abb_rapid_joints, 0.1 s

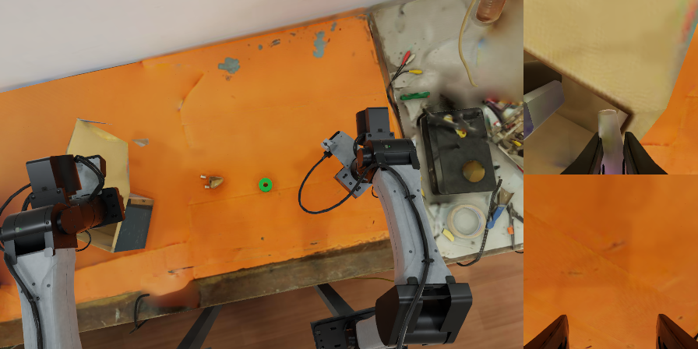R joints -11 112 90 -67 1 -42, 362 -308 86, 0 -2 -100, 51 -86 2, 55. L joints -1 113 110 -76 -1 1, 419 228 178, 20 2 -98, -2 -100 -2, 15. Camera 307 -84 890, 13 -1 -99, -23 -97 -2
T_ROB_R: MoveAbsJ [-11.4,112.5,89.5,-66.9,1.3,-42.3], vmax, fine, tool0;
T_ROB_R: g_MoveTo 55.0;
T_ROB_L: MoveAbsJ [-0.7,113.2,110.4,-76.0,-1.2,0.6], vmax, fine, tool0;
T_ROB_L: g_MoveTo 14.7;

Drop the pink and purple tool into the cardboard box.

T_ROB_R: MoveAbsJ [-6.0,111.5,88.4,-65.9,0.7,-34.8], vmax, fine, tool0;
T_ROB_R: g_MoveTo 54.1;
T_ROB_L: MoveAbsJ [3.4,111.3,107.9,-74.7,-0.9,6.6], vmax, fine, tool0;
T_ROB_L: g_MoveTo 0.0;
